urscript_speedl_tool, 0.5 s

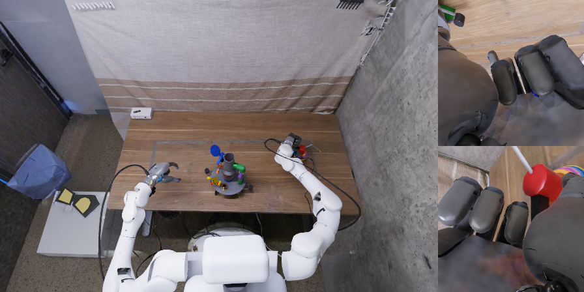R 469 1292 803, 87 50 1, 1 1 -100, 61, tips -57 -129 234, -57 -201 235, -22 -142 136, 2 -144 130, 17 -149 127. L -240 1193 584, 45 89 8, -27 5 96, 57, tips -79 136 216, -78 204 217, -40 150 120, -16 154 117, 1 158 112. Camera 1402, -1 84 54, 100 2 0

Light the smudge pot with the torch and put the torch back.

speedl(in_tool([0.001, 0.001, 0.023, 0.00, -0.01, 0.00]), a=5) # right
rq_move(255) # right
set_thumb([0.011, -0.024, -0.003]) # right
set_index([0.011, 0.025, -0.003]) # right
set_middle([0.000, 0.000, 0.000]) # right
set_ring([0.000, 0.000, 0.000]) # right
set_little([0.000, 0.000, 0.000]) # right
speedl(in_tool([0.000, 0.000, 0.000, 0.00, 0.00, 0.00]), a=5) # left
rq_move(95) # left
set_thumb([0.000, 0.000, 0.000]) # left
set_index([0.000, 0.000, 0.000]) # left
set_middle([0.000, 0.000, 0.000]) # left
set_ring([0.000, 0.000, 0.000]) # left
set_little([0.000, 0.000, 0.000]) # left
